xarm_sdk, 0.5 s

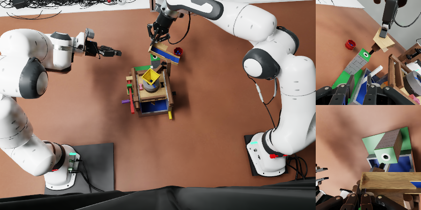R 521 24 243, -39 50 -78, -31 -86 -40, 4. L 505 205 202, 1 -92 -38, -74 -26 61, 27. Camera -165 28 1171, 35 -1 -94, -6 -100 -1
right.set_servo_cartesian([521.0, 24.2, 242.8, -152.8, 29.0, -5.5])
right.set_gripper_position(39)
left.set_servo_cartesian([504.9, 204.5, 201.8, 122.1, -43.6, -22.9])
left.set_gripper_position(258)

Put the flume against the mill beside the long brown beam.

right.set_servo_cartesian([528.5, 19.9, 232.5, -154.0, 28.7, -7.0])
right.set_gripper_position(2)
left.set_servo_cartesian([505.1, 204.9, 201.9, 122.1, -43.6, -22.9])
left.set_gripper_position(256)
